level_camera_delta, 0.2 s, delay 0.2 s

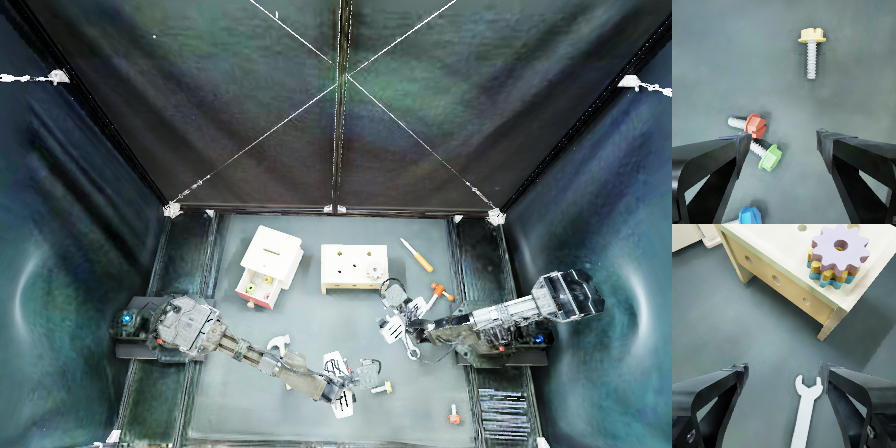R 174 1116 257, -40 80 44, 77 3 64, 64. L 59 1116 65, 39 91 9, 23 0 -97, 43. Camera 1242, 2 90 44, 100 -2 0

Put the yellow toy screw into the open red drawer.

R500500500500500500500 L548528483500500500499
